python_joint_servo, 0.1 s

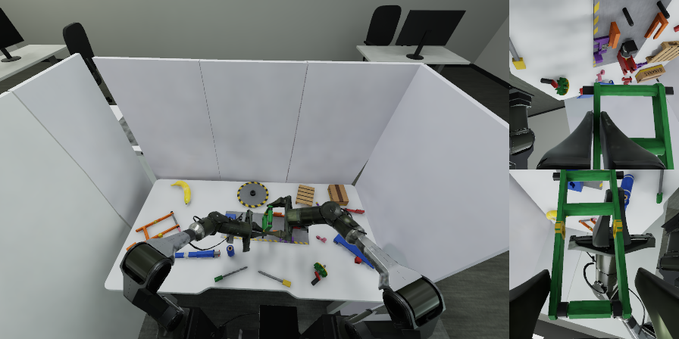R joints 26 86 -65 62 51 76, 277 -13 289, 16 84 -52, -96 2 -27, 90. L joints -26 93 -51 -76 41 -49, 279 10 176, 14 -80 -58, 96 -2 27, 7. Camera -95 19 944, 68 4 -73, 5 -100 0
right.servo_j([0.457, 1.510, -1.133, 1.076, 0.892, 1.335])
right.gripper.move(0.090)
left.servo_j([-0.462, 1.618, -0.898, -1.331, 0.717, -0.860])
left.gripper.move(0.007)

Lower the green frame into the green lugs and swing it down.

right.servo_j([0.470, 1.526, -1.136, 1.080, 0.877, 1.332])
right.gripper.move(0.087)
left.gripper.move(0.000)
